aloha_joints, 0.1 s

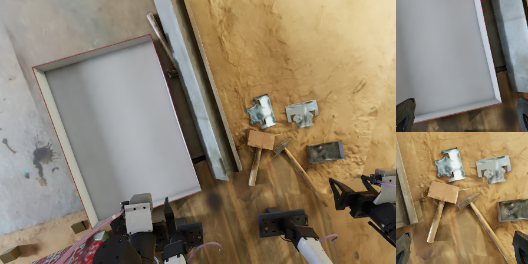R joints -13 74 91 -79 -5 -10, 273 -277 422, 47 -1 -88, -2 -100 0, 90. L joints 14 74 89 -80 7 10, 269 276 412, 44 -2 -90, 2 -100 3, 90. Camera 475 166 904, -6 -7 -100, -9 -99 8
[0.238, 1.297, 1.561, -1.394, 0.121, 0.180, 1.00, -0.226, 1.292, 1.582, -1.380, -0.090, -0.183, 1.00]

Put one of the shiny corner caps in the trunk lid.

[0.238, 1.297, 1.561, -1.394, 0.121, 0.180, 1.00, -0.225, 1.290, 1.534, -1.320, -0.073, -0.146, 0.56]
